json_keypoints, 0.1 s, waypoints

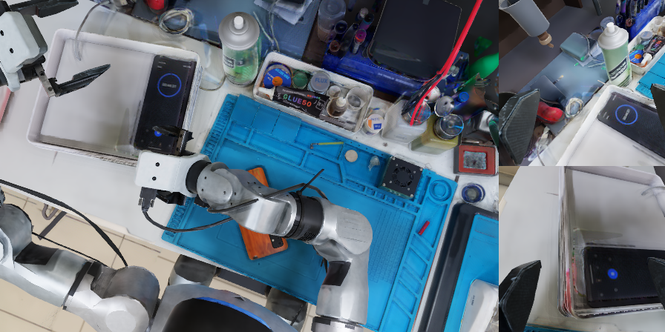R 213 205 136, 9 85 -52, 96 7 28, 80. L 317 305 276, 75 -55 -37, -66 -68 -32, 82. Camera 154 18 765, 15 6 -99, 35 -94 0
{"right": {"points": [202.5, 103.1, 198.6, 165.2, 201.2, 122.0, 260.6, 208.5, 149.8]}, "left": {"points": [227.2, 371.2, 320.2, 283.0, 270.2, 259.6, 350.3, 339.2, 292.0]}}

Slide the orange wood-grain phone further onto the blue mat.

{"right": {"points": [192.9, 75.9, 195.2, 150.8, 180.3, 129.3, 248.3, 188.2, 158.8]}, "left": {"points": [228.0, 371.0, 319.3, 283.2, 269.8, 258.4, 351.2, 338.8, 291.0]}}
